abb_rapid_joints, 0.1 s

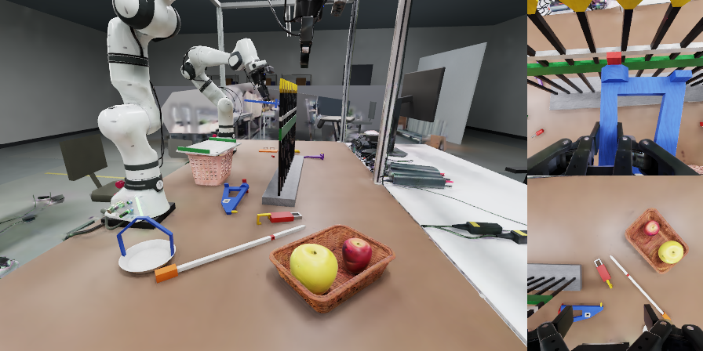R joints 1 5 -3 -78 0 81 -1, 560 -540 526, -3 0 -100, -1 -100 0, 88. L joints 17 -44 -57 -130 -30 123 -19, 367 152 409, 38 -6 -92, -11 -99 2, 23. Camera 556 -1301 454, -14 94 -32, 99 14 0
T_ROB_R: MoveAbsJ [0.5,5.4,-2.6,-78.0,-0.3,81.4,-0.8], vmax, fine, tool0;
T_ROB_R: g_MoveTo 87.6;
T_ROB_L: MoveAbsJ [16.6,-44.2,-57.4,-129.7,-30.1,122.6,-18.8], vmax, fine, tool0;
T_ROB_L: g_MoveTo 22.8;

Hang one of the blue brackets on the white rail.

T_ROB_R: g_MoveTo 87.7;
T_ROB_L: MoveAbsJ [16.3,-45.5,-56.6,-130.9,-29.7,124.2,-16.9], vmax, fine, tool0;
T_ROB_L: g_MoveTo 0.1;
